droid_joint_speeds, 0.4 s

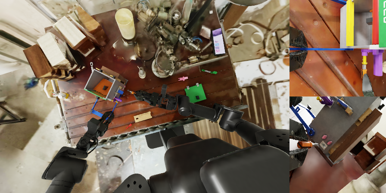R joints -7 -20 59 -104 -59 5 -5, 328 203 31, 49 85 -18, 53 -46 -71, 15. L joints -39 123 -88 -132 58 1 -13, 238 394 42, 43 -35 -83, -64 -77 -1, 5. Camera 288 136 700, 1 1 -100, -25 -97 -1

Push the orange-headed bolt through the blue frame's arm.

[0.00, 0.00, 0.00, 0.00, 0.00, 0.00, 0.00, 1.00, -0.03, -0.16, 0.04, 0.03, 0.04, 0.03, 0.07, 1.00]
